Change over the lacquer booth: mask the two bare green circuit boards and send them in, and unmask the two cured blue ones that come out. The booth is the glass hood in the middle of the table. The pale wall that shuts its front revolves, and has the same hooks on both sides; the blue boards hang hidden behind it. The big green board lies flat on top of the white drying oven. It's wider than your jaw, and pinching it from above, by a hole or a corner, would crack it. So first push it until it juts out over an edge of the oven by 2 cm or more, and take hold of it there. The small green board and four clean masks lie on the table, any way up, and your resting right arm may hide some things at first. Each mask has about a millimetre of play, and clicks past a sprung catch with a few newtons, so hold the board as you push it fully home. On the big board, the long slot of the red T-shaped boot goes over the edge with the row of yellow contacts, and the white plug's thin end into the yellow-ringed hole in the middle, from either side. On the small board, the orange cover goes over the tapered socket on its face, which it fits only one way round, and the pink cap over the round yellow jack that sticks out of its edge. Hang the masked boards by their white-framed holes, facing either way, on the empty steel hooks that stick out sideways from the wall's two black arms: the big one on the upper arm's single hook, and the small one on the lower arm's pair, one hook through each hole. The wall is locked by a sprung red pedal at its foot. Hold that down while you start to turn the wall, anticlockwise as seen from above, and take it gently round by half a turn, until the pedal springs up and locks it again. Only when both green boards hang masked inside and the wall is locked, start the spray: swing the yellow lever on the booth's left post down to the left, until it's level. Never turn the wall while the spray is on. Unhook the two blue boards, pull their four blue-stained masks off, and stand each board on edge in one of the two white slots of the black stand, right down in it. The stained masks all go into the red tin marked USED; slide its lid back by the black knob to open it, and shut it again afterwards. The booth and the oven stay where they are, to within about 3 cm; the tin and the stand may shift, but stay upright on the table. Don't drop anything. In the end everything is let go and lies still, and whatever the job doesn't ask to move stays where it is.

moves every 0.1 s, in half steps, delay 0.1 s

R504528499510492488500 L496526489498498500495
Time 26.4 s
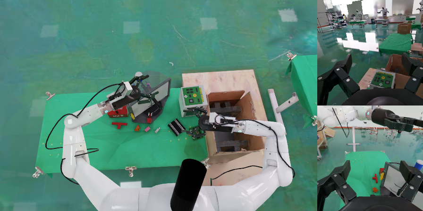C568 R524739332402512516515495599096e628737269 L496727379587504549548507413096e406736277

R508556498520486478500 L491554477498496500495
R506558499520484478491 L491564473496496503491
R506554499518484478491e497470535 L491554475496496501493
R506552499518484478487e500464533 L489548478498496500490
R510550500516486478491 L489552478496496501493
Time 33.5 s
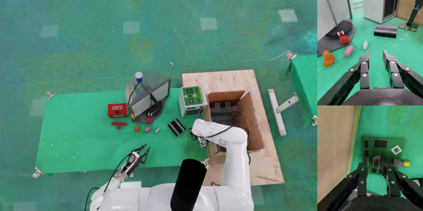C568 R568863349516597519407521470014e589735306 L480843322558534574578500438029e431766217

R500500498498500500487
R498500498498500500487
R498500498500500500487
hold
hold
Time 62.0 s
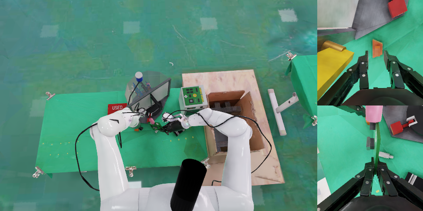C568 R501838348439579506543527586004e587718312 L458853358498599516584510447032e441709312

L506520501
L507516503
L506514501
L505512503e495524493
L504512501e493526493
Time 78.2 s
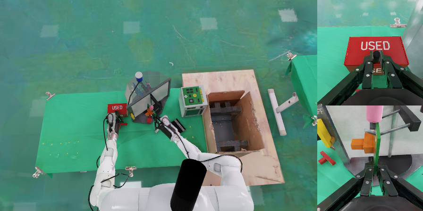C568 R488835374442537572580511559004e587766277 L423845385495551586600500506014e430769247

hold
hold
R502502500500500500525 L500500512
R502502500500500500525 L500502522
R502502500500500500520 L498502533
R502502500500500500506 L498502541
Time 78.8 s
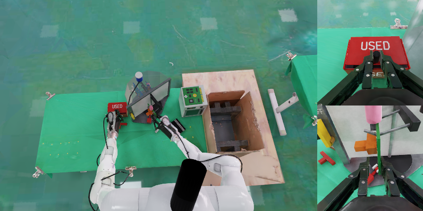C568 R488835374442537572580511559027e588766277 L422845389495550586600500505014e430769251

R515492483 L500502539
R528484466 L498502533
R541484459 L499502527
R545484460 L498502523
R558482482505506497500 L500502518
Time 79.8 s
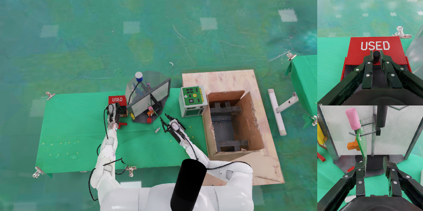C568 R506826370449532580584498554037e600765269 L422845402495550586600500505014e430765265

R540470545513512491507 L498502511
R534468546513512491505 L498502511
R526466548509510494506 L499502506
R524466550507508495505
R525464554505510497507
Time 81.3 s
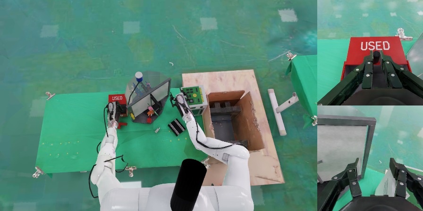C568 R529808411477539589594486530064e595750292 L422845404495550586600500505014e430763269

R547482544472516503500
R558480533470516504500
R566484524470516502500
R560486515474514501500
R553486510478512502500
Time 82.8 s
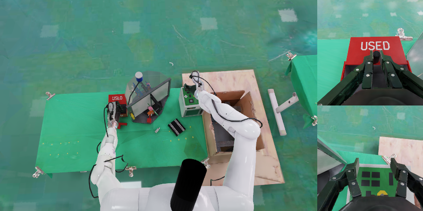C568 R553804418492575566599499514065e594716310 L422845404495550586600500505014e430763269

R515494501494504501500
R509498502
R503498504
hold
hold
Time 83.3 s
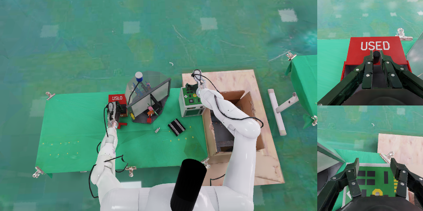C568 R555804418492577564599500512065e592715311 L422845404495550586600500506014e430763269

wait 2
R498520513 L500500500500500500515
R496540523 L500500500500500500515
R493548514498502500500 L500498500500500500512
R489538508 L499492504
R493526504 L498468488
R496522499 L498444470498502502500
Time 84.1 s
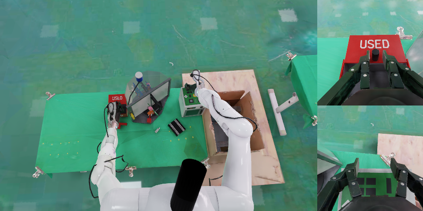C568 R555812422493577564599500511065e588719312 L423844403496551586600500505027e429764267

R498514498 L493458475
R501506494 L489482474485502509500
R502502487 L489492463472504514500
R504504481500498500500 L491492457474500522500
R509506476500494498500 L495500452479494529500
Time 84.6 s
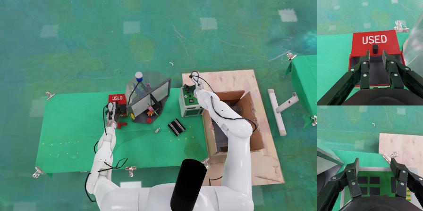C568 R553813420491576564599501512065e589720311 L420838394491563577599510503027e428766258

R511506471500492498500 L516514446490492531505
R510506469498494498500 L521516443500494531505e577542454
R513508471498494498500 L531520441505498526500e565534436
R511506471500492498500 L537516448509502525500
R509506476500494498500 L546516452512506518500
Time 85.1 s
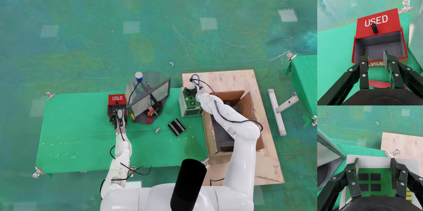C568 R553813414487576564598501519065e596720308 L426842380473559576594534508031e443773249

R510508478498496498500 L548520452511510514500e534510432
R508506480498496498500 L544520455510514510500e506502438
R509506482500496500500 L547518458510518510500
R509506482500496500500 L549520460509520504500
R509506482498496498500 L556522462507522503500e487494456
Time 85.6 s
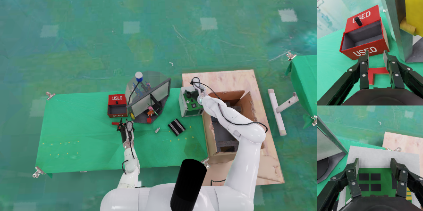C568 R553813410484576563597501523065e601720306 L439848368479549585592539501031e449775233

R509506482498496498500 L557518468506524499505e458490474
R507506482500496498500 L560516472504528501505
R508506488 L558516476502530498505
R507508493 L561516478499530494500
R505506497 L557512481498532492500
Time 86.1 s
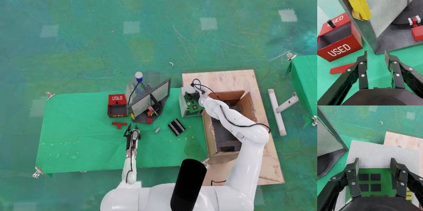C568 R554813408483576563597500526065e604720304 L455854360501548588593532482037e438772230

R505506497 L564508483498534490500e409468546
R505506495 L560506484495534493500
R505506495 L562504484492534489500
R505506497 L562502484489532488500
R505506497 L556500485489532494500
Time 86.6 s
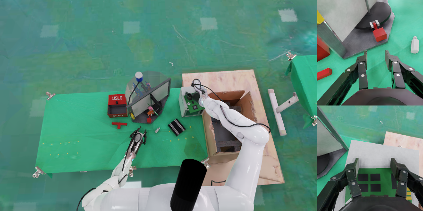C568 R554813408483576563596500526065e604720304 L473856355532551580587516454037e420764242

R504504497 L551498488489526494500
R504504497 L543496490491522496500
R504504497 L535496491491518498500
R504504497 L527494495491514498500
R504504497 L526494495493510497500
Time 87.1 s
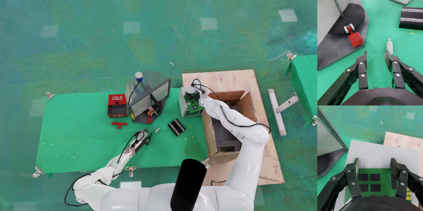C568 R554813408483576563596500526065e604720304 L484856352548557567579506438037e412756256

R504504497 L522494496496510499500
R504504497 L519496494494508499500
R504504497 L514494499496506501500
R504504497 L508496500
R504504497 L508496498498504500500
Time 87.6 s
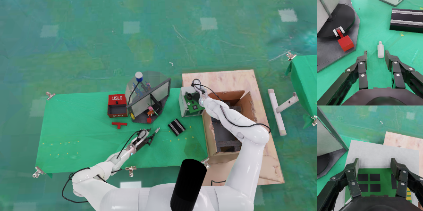C568 R554813408483576563596500526066e604720304 L488856351552559562575503434037e410752262

R504504497 L512496498496504501500
R504504497 L516494499496504501500
R504504497 L516494497496504499500
R504504497 L506494501
R504504497 L500496502
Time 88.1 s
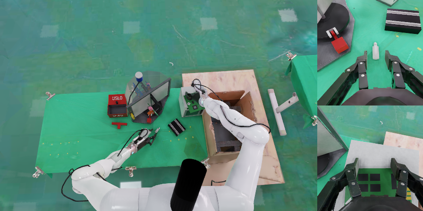C568 R554813408483576563596500526066e604720304 L491855350554561558573500432037e410751264

R504504497 L500496502
R504504497 L500496502
R504504497 L500496502
R504504497
R504504497
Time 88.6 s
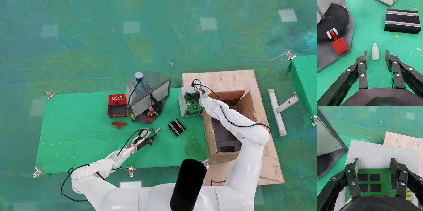C568 R554813408483576563596500526066e604720304 L491855350554561558573500432037e411751265

R504504497
R504504497
R504504497
R504504497
R502504498
R504504497
R502494502 L503512504
R501482504 L507522507
R502466512506498499500 L512520508
R498450521516494497500 L514514509
R502458530525490493495 L510514508
R505476536531486492495 L509512506
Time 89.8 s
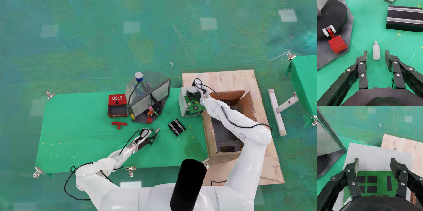C568 R556807410484572568596494529065e607721302 L492860351554561558573500432037e414753268

R508490529533484489493 L507510505
R507486525533486489500 L507508505
R504484520533486489494 L507508507
R503482516533486489500 L507508507
R505484507530488488494 L507508507
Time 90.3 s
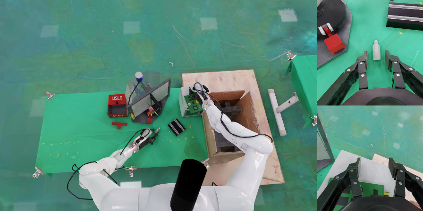C568 R559806415481552583590475536056e612735292 L493863352554561558573500432037e417754269

R504482501530488486500 L507510505
R502482491530490486493 L507504505500500500463
R503482485529492484495 L505500503500500500463
R502482477527492482492 L503498504500500500475
R496480470527492484494 L503498504500500500485
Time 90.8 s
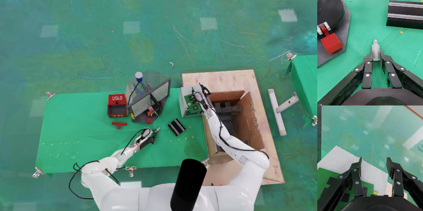C568 R562803412481533593582453534048e612751276 L494864353554562558573500432015e418755270

R499478462527494482492 L503498504500500498485
R499482453526494478495 L500498502500498498485
R498478449524494479493
R501480445524494477495
R503478442522496477494e492522436
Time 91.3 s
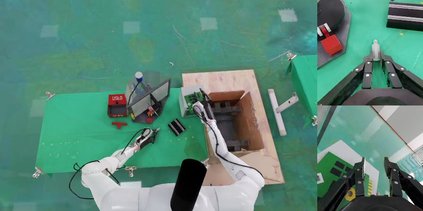C568 R563798400480514597570433524038e609763257 L494864353554561558573500432015e419755270

R503480442520498476500e495514446
R503484442518500478494
R501488443516498478495
R500498439514500477495
R502502436513502473500
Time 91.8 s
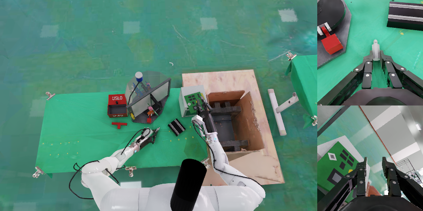C568 R564796384482503598553416513030e608766244 L494864353554561558574500432015e419755270

R495510434511502471500
R493514436509502472500
R489524443506504470500
R486530452506504470500
R484532469505504475500
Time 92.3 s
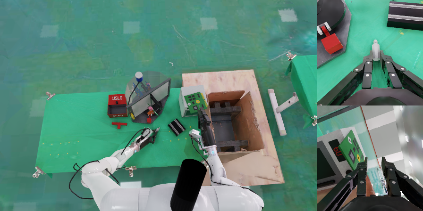C568 R563801368485501599528404505029e604768235 L494864353554561558574500432015e418755270

R484532483504504477500
R483526497502504481500
R484524503503502485500
R487516509504502489500
R488512511504502489500
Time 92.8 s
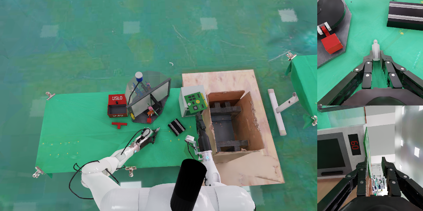C568 R560810365488501599511401503029e596772234 L494864353554561558574499432015e418755270

R488508511502502491500
R490506510503500493500
R492506512503500493500
R494506511503500493500
R492504512503500493500
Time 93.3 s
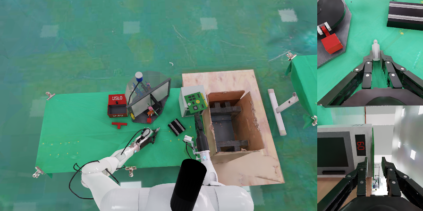C568 R559813367488501599503400501029e591774236 L494864353554561558574500432015e418755270

R492506512503502493500
R492500510
R493496507
R497494507
R497494507
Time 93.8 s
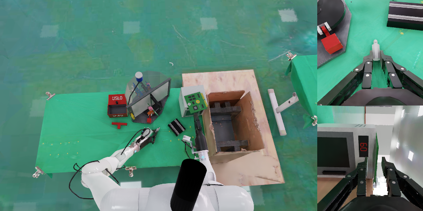C568 R558814367489500599500400500029e588775238 L494864353554561558574500432015e418755270

R497496507
R497496507
R499498504
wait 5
R500498510 L495484495
R498496523500498500500 L490468490
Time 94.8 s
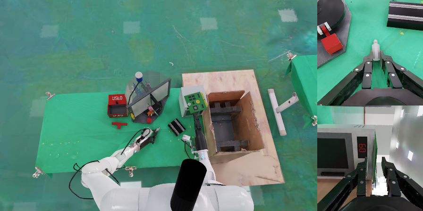C568 R557814369489500599500400500029e588775239 L494863352554561558573500432015e417754269

R501494524 L485466487
R502498518 L485472487
R502502510 L490480490
R500500510 L493492495
R498500513500498500500e509496516
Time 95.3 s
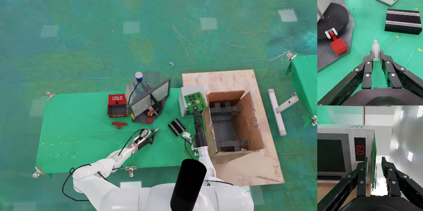C568 R557813373488500599500400500029e588775242 L491856350554561558574500432015e411751265

R499500515e508496519
R500498512
R500500510
R498502511
R496500511
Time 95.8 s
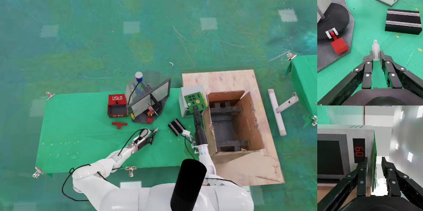C568 R557813376488500599500400500029e589775245 L491856350554561558574500432015e411751265

R496500511
R499502506498500500472
R498502502498500500472
R502500500500500500482
R504502499
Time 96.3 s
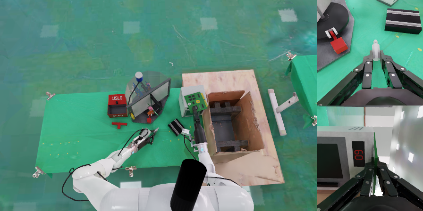C568 R556813378487500599500400500004e589775246 L491856350554561558574500432015e411751265

hold
hold
hold
R499486494 L518474507509506496490
R500472492 L535448511518512490490
R507474493 L533446514518512490490
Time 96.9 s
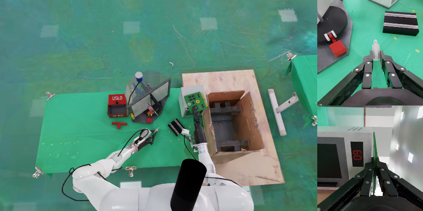C568 R556811377487500599500400500004e590775245 L493853350557558559572500430015e411751266

R506478480499500506497 L533448514517512493490
R500476467498498513497 L542442514519514492490
R500478467498496511497 L540442515519512492490
R495484473499494515497 L539444511519512492490
R487488476498492521497 L541440512520514490490
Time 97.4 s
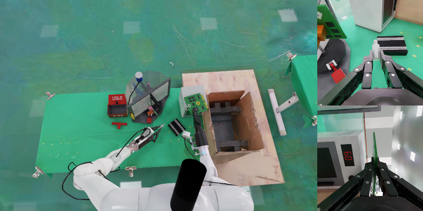C568 R555804371485500599510401501004e596772238 L503838353567543560563508423015e412750269

R480488480496492521497 L539442513518512490490
R480486480496492521497 L539442513519512492490
R479488478496490523497 L541438512519514492490
R482490479496492519497 L539440513516514491490
R477484478494490524497 L537448511515512493490
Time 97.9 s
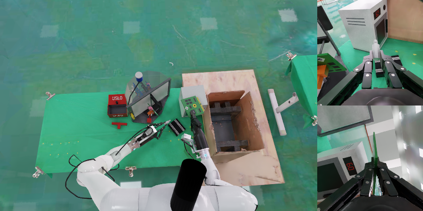C568 R549801366477499597530405506004e601770236 L512824357577528557555515418015e415751273

R470484471494488532497 L537454511515510495490
R469484467494486532497 L528468509509506496490
R467480468492486532497 L518482507
R470482471492488530497 L513490506
R470486471492488530497 L514490507
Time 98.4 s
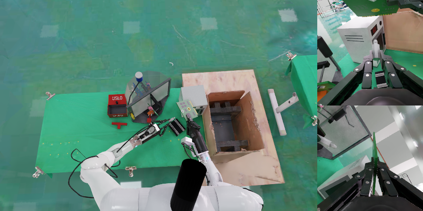C568 R541797358467497594556419518004e606767236 L518818358580523555552519417015e418752275

R472492473492488532497 L507492507
R473496477490488533497 L503492505
R479508486489490527497 L501494504
R484514491490492522497 L501494504
R489516496491494516497 L501494504
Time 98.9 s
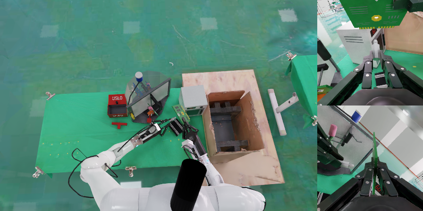C568 R534798353459497591574440531004e608766238 L519817358580523555552519417015e418751276

R491514498493494514497 L501494506
R494512499494496513497 L501496504
R496510501496496509497 L500498502
R492508500496496511497
R494510501494498509497
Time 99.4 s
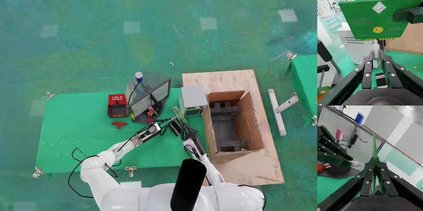C568 R533802353455497589578451538004e608766241 L519817359580522555552520417015e418751276

R494510499494498509497
R494510499494496511497
R498506500499498504497
hold
R498496500
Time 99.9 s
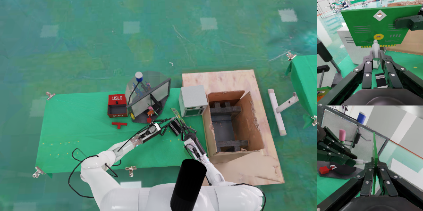C568 R532804352454498589580457541004e607766242 L519817359580522555552520417015e418751276

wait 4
L506500499
L510502498
L511502496
L511502496
L510500498500498498490
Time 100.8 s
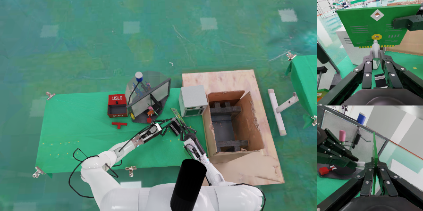C568 R531804352454498589580457541004e607767242 L521817358580522556552520417015e419752276

L510498500
L506500499
hold
hold
hold
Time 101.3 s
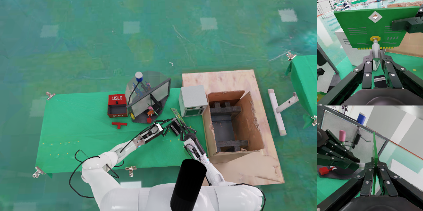C568 R531804352454498589580457541004e607767242 L522817358580521556553519417015e419753275

L505500503502502498490
L507498505
L513496502
L513494502
L513494504
L512492508
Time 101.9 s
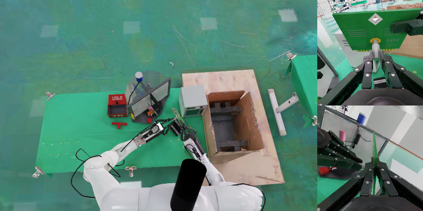C568 R532804353454498589580457540004e607767242 L524816359580520556553519417015e421753276

L514490507
L514490507
L509494504
L505496503
hold
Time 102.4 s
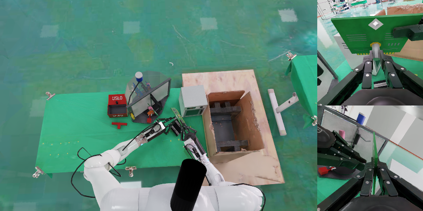C568 R532804353454498589580456540004e607767242 L526815360581520556553519417015e421753277

hold
L502498502502502500514
L502498502502502500512
L502498500500500500510
hold
L496502501
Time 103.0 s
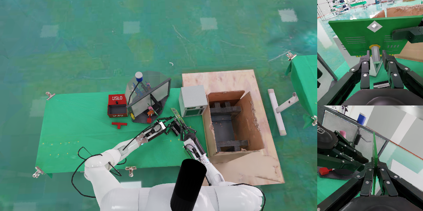C568 R531804352454498589580457541004e607767242 L527814360581520555552519417026e422753278

L496502501
hold
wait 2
L482502489
L465502478
L456506474
